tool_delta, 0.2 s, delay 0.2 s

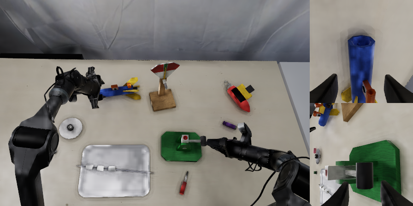R 249 828 289, -74 53 42, 58 81 -1, 35. L -184 849 522, 31 87 39, -15 -36 92, 51. Camera 926, 4 88 48, 100 -4 0

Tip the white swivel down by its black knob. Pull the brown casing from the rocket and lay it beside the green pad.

R501501521500500501501 L500500524500500500501
